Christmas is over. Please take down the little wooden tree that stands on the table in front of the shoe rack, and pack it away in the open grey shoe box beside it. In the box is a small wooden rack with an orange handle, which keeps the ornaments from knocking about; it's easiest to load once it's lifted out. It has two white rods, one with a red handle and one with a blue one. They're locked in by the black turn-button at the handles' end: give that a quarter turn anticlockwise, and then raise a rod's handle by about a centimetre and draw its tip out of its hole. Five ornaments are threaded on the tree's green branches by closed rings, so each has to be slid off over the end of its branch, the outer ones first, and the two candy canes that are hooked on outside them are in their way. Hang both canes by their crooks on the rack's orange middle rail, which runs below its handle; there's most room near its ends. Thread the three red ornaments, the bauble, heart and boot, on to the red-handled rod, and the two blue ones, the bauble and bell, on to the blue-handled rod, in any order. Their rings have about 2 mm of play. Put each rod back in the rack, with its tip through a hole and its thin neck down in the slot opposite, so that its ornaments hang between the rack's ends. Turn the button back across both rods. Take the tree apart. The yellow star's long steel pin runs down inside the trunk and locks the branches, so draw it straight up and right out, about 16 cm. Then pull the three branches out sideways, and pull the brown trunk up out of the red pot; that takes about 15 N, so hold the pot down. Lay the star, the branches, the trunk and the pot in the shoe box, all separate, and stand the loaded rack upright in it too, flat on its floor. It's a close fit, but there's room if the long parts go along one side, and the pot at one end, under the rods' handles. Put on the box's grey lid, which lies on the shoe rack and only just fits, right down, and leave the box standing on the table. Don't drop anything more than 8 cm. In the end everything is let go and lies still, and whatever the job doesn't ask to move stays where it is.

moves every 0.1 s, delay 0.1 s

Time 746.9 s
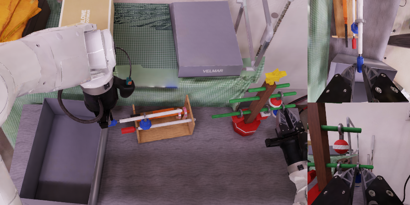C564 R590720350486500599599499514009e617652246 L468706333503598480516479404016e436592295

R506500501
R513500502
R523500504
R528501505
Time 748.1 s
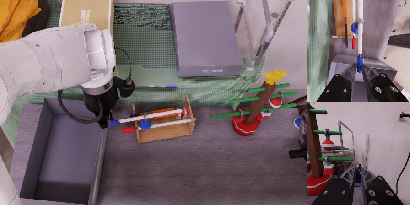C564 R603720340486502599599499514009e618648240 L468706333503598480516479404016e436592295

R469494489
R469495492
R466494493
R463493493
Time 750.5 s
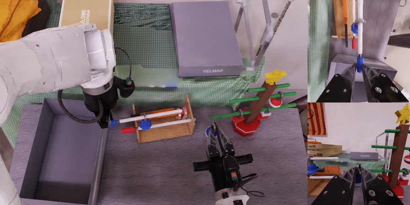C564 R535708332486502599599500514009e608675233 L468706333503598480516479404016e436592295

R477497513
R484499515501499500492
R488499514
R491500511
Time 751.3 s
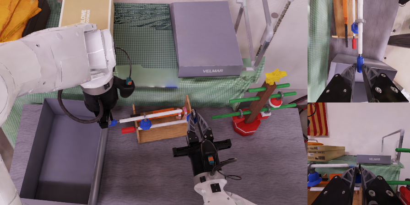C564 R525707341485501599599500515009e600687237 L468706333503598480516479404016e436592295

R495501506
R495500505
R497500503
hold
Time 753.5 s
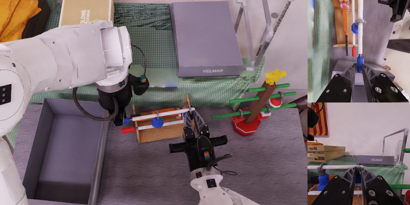C564 R523707343485501599599500515009e599689238 L476706334503598480516479404016e442593296

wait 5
L510500502
L521500505
L527501506
L527501506
R500500500500500501514 L516501503
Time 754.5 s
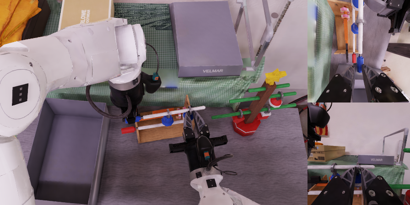C564 R523707343485501599599500515009e599689238 L486706336503598480517479404016e446594298

R500500500500500501512 L505501501
R500500500500500500509
hold
hold
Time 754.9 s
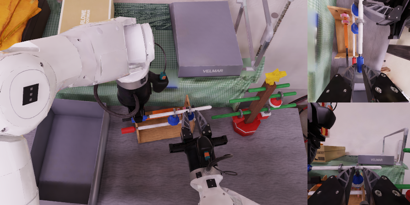C564 R523707343485501599599500515020e599688237 L487706336503598480516479404016e448595299

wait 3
R503501486
R506502472499500500500
R506518476491499499506 L489497498
R507531489485499497506 L478494496
R505520497491500498500 L482493498501500499490
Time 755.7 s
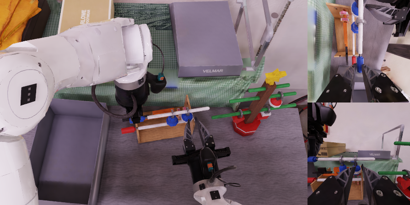C564 R525714335485513598599500516025e602685235 L483705335503598479516479404016e446594298

R505519499491501498500 L483492498
R506530498486501497500 L479492497501500498490
R505522499490500498500 L482493499
R505516503493500499500 L488495509
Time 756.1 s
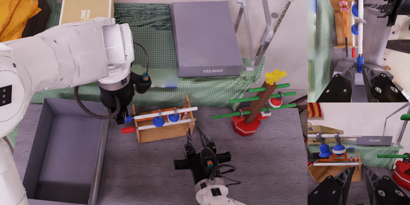C564 R527724334486527595599500515026e602685235 L476703334504598480516480403016e441592296

R505520506491500498500 L491497518
R502513511495500498500 L492499526
R499505514 L494501528
R498503514 L495503528
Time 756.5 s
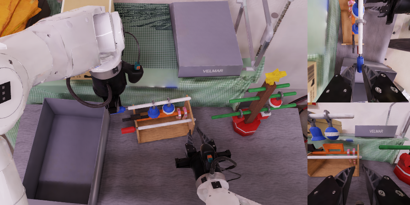C564 R528730337486535593599500515026e602686237 L473702343505598480516480403016e441595298

R499504515 L495505526
R500501510501501500475 L497515515
R501500505500501500475 L499524505
R500499501500500500487 L500528499
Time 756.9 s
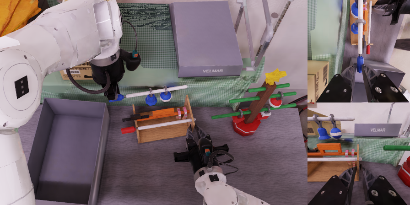C564 R527731340486535593599500515005e600688238 L472707350505598481516480403016e443600302

L501525499
L501517499
L501514499
L501513500
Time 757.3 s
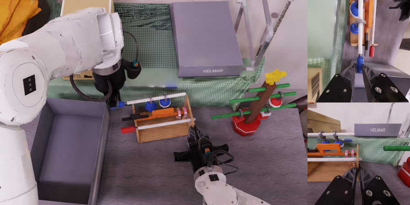C564 R527731340486535593599500515005e600688238 L472715350505598480516480403016e443605305

L501513500
L500511500
L500509500
L501505500
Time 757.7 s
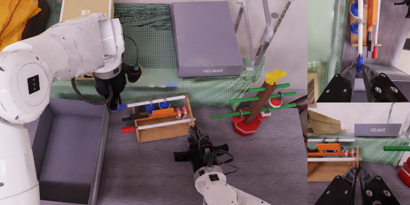C564 R527731340486535593599500515005e600688238 L472719350505598480516480403016e444607306

L501504499499500503490
L501505498499500506490
L502507496499501507490
L501506497499501506490
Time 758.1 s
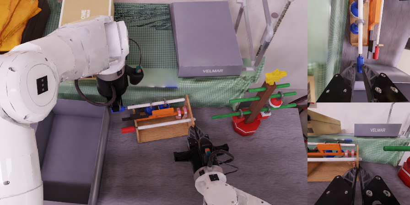C564 R527731340486535593599500515005e600688238 L472721349498598479517480404016e446609307

L500503499
hold
hold
hold
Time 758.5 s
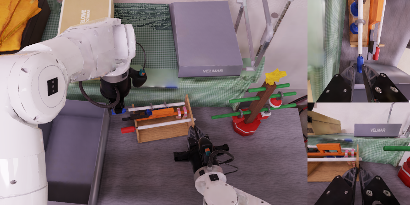C564 R527731340486535593599500515005e600688238 L472722349496598479517480404016e449609307

L503499501
L506499501
L508499501
L509500501
L507501501
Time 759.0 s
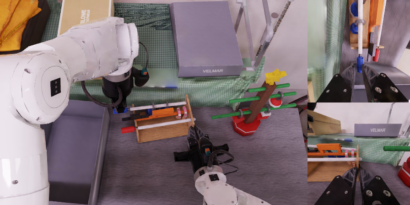C564 R527731340486535593599500515005e600688238 L474721349495598479517480404016e450610308

L507501501
L508501501
L507501501
L504501500
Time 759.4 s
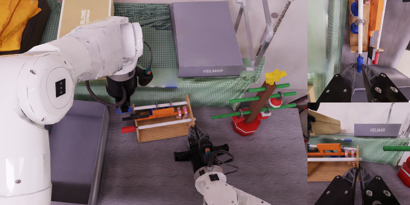C564 R528731340486535593599500515005e600688238 L476722350495598479517480404016e451611308

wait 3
L501501500500500499490
L501503501500500498490
L501504501
L500504501501500498490
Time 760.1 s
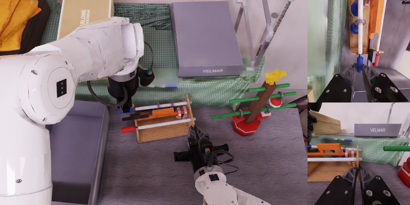C564 R527731340486535593599500515005e600688238 L477723350497598479517479404016e451611308

L499505500501500497490
L499505500500500496490
L499505500500500496490
L499506500500499497490
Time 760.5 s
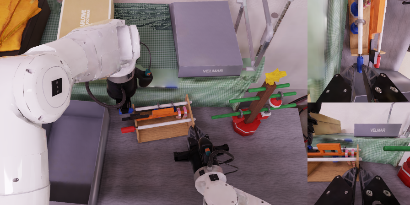C564 R527731340486535593599500515005e600688238 L477724350501598480515480403016e449612309

L500506499501499497490
L500506500501500497490
L500503500
hold
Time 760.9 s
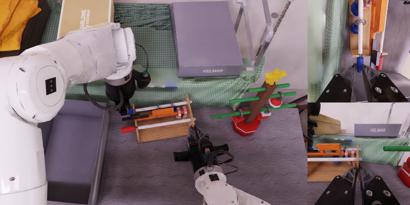C564 R527731340486535593599500515005e600688238 L477726350504598480515480403016e447613309

hold
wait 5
R500500500500500500516 L500500500500500500514
R500500500500500500516 L500500500500500500510
R500500500500500500513 L500500500500500500507
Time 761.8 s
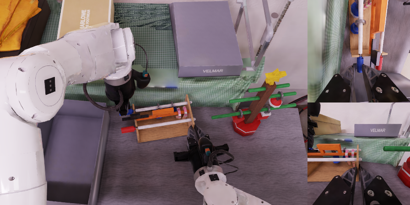C564 R527731340486535593599500515018e600688238 L477726350504598480515480403025e447613309

hold
hold
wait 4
R502496491 L499485503
R504493482 L498470506
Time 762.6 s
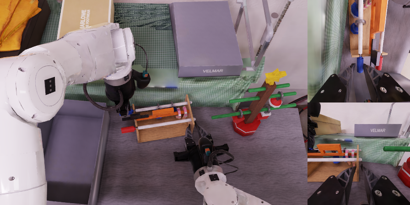C564 R528730339486535593599500515020e601686238 L477725350505598479515479403025e447611308

R504493479 L497467509
R505483485507500502500 L499480497508500502500
R506472490515500503500 L502490483514500504500
R508470490517500503500 L506495469516501504500
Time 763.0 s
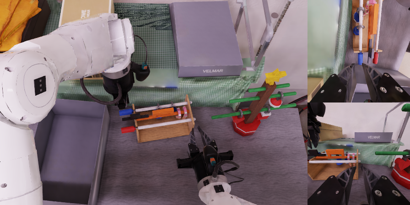C564 R529721334486523596599500515020e604682235 L477717349502600490516490402025e445603304

R508470491517500503500 L505498468518501504500
R517474496513501502500 L505500466518501504500
R526480500509501501500 L505500466517502504500
R521487501505500500500 L503500476510502503500
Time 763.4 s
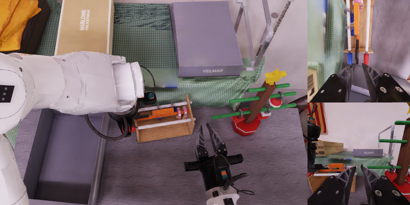C564 R536710332486502599599501514020e608676233 L479717338498598519515519403025e441594297

R523493503 L501500488
R530494506
R536492508
R523495505
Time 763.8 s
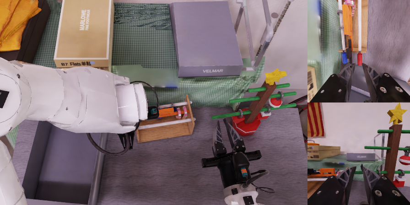C564 R547707334486501599599501514020e614665235 L479717335497598521514521403025e441592296

R523495505
R530494506
R536492508
R525496505
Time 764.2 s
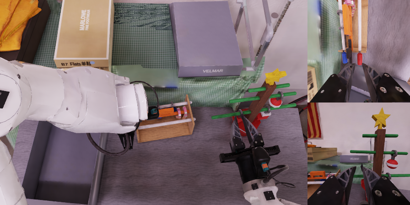C564 R558704336486501599599502514020e617653237 L479717335497598521514521403025e441592296

R525496505
R531495506
R535494508
R525496505
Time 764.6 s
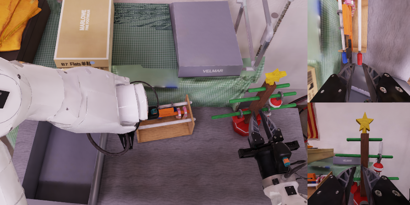C564 R569702338485501599599502515020e619642240 L479717335497598521514521403025e441592295

R521497504
R519497504
R519498504
R516498503
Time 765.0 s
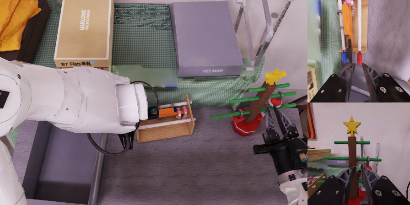C564 R576700339485501599599501515020e619635242 L479717335497598521514521403025e441592295

R513499502
R511500502
R510500501
R509500501e500499496
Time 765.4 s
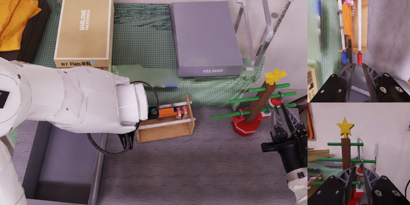C564 R580699340485500599599501515020e619632242 L479717335497598521514521403025e441592295

R509500501e500500495
R510499502
R507499502
R504500501
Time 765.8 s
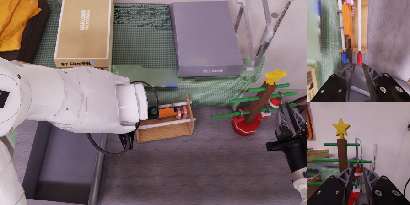C564 R583699340485501599599501515020e619631241 L479717335497598521514521403025e441592295

hold
hold
hold
hold
hold
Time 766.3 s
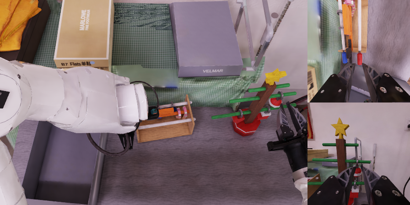C564 R583699340486501599599500514020e619631241 L479717335497598521514521403025e441593296

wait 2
L500507501
L499514502
L499518501
L499517501
L499516502
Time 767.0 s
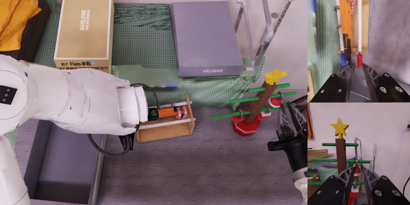C564 R583699340486501599599500514020e619631241 L479722336497598521514522403025e442595298

L499516502
L499510501499499500475
L500505500499499500475
L500502500500500500485
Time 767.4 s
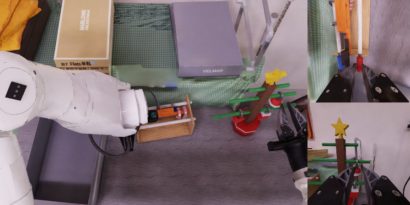C564 R583699340486501599599500514020e619631241 L479726337497598521514521403016e443598300

L499502499500500500485
L499502499500500500485
hold
hold
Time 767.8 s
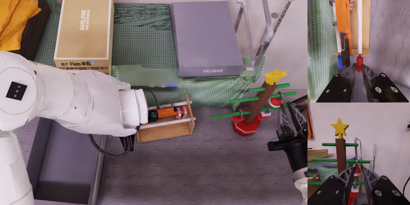C564 R583699340486501599599500514020e619631241 L479726337496598521514522403016e443598300

L499497499499500502490
L499493499499500504490
L500490500499500505490
L501489502499500505490
L497492501500500503490
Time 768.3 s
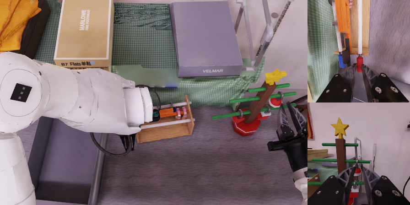C564 R583699340486501599599500514020e619631241 L478723336490598519513520403016e445596300

L493496501
L491498499
L492498500
L493498500
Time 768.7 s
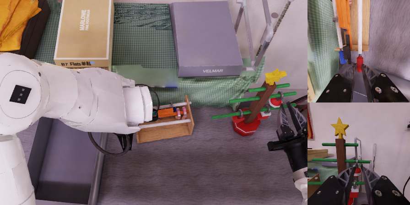C564 R583699340486501599599500514020e619631241 L476722336489597519513521403016e445595299

L493498500
L494498500
L497498501
L499498501
